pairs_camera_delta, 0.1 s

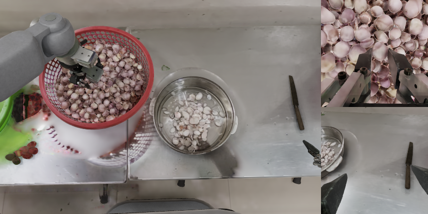R 453 83 847, -33 -51 79, 92 -36 15, 88. L -239 -75 1005, 9 36 93, -40 87 -29, 21. Camera 1040, 0 -32 -95

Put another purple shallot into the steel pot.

L: position x=+0 y=-5 z=-8 rotation rx=+0.2 ry=+0.1 rz=-0.1 grip=-8
